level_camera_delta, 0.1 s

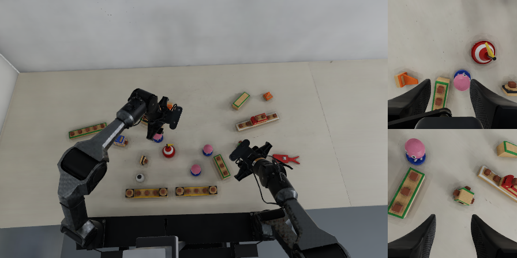R 199 893 277, -11 86 50, 68 -30 67, 46. L -111 879 398, 15 99 8, -32 13 -94, 51. Camera 1013, 1 92 40, 100 -1 0

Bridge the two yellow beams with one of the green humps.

R500502499498500500501 L460529544500511507501
